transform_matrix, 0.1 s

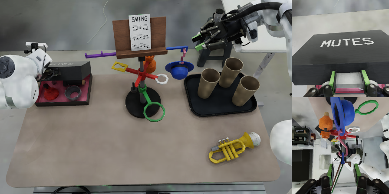R 618 -205 389, -12 86 -50, -99 -13 2, 45. L 642 427 197, 60 1 -80, 1 -100 0, 51. Camera -1 -8 982, 54 0 -84, -2 -100 -1
right matrix: 0.050 -0.992 -0.119 0.618 -0.498 -0.128 0.857 -0.205 -0.865 0.016 -0.501 0.389; gripper: 0.045
left matrix: 0.802 0.007 0.597 0.642 0.005 -1.000 0.006 0.427 0.597 -0.002 -0.802 0.197; gripper: 0.051

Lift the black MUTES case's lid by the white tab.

right matrix: 0.052 -0.992 -0.119 0.618 -0.498 -0.129 0.857 -0.205 -0.866 0.015 -0.501 0.389
left matrix: 0.815 0.008 0.579 0.672 0.005 -1.000 0.006 0.427 0.579 -0.002 -0.815 0.217; gripper: 0.011
